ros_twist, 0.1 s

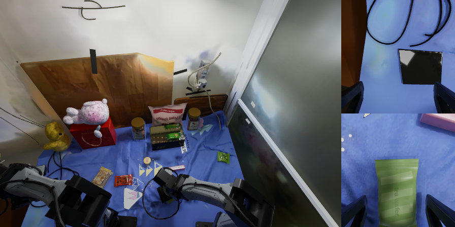R 157 -2 29, 24 16 -96, 50 -87 -2, 72. L 62 505 163, 5 25 -97, 48 -85 -20, 89. Camera -84 5 864, 67 1 -74, 6 -100 3

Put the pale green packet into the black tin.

right_twist: {linear: {x: 0.000, y: 0.000, z: 0.000}, angular: {x: -0.02, y: 0.01, z: -0.04}}
right_gripper: {position: 0.067}
left_twist: {linear: {x: 0.000, y: 0.000, z: 0.000}, angular: {x: 0.00, y: 0.00, z: 0.00}}
left_gripper: {position: 0.090}
